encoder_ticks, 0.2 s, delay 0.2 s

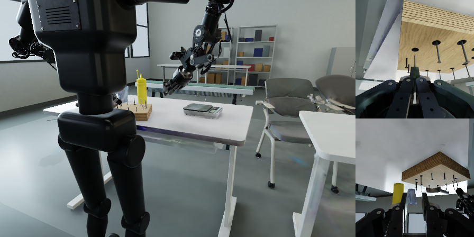R joints 80 -43 -54 100 -106 -32 -2, 298 -152 152, 34 69 -64, -90 44 0, 25. L joints -11 41 -21 -113 -40 18 -11, 236 102 93, 42 -58 -70, 80 60 -1, 2. Camera -575 -596 339, 87 39 -31, 41 -91 0
2955,1561,1432,3184,843,1686,2024,25,1924,2519,1807,766,1593,2248,1926,2

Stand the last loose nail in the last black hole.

2954,1559,1438,3184,840,1689,2025,26,1925,2514,1811,780,1598,2240,1930,0
